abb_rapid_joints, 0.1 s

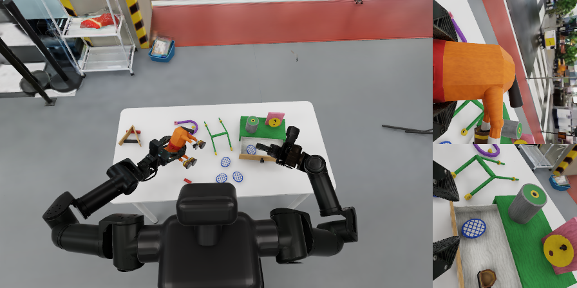R joints -5 -47 -2 -108 -118 51 -49, 477 -263 151, 55 33 -77, -18 -85 -49, 52. L joints -30 67 -57 -116 57 6 9, 516 143 181, 75 -55 -36, -60 -80 -4, 72. Camera -96 -15 1280, 47 -2 -88, -3 -100 0
T_ROB_R: MoveAbsJ [-4.9,-47.4,-2.2,-108.4,-117.8,51.3,-48.9], vmax, fine, tool0;
T_ROB_R: g_MoveTo 51.6;
T_ROB_L: MoveAbsJ [-30.5,66.8,-57.2,-116.1,57.5,6.1,9.1], vmax, fine, tool0;
T_ROB_L: g_MoveTo 72.0;

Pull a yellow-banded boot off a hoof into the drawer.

T_ROB_R: MoveAbsJ [-1.2,-45.4,-5.4,-111.6,-119.3,49.3,-47.8], vmax, fine, tool0;
T_ROB_R: g_MoveTo 52.3;
T_ROB_L: MoveAbsJ [-25.7,62.8,-58.1,-111.7,51.2,-7.6,8.9], vmax, fine, tool0;
T_ROB_L: g_MoveTo 30.8;
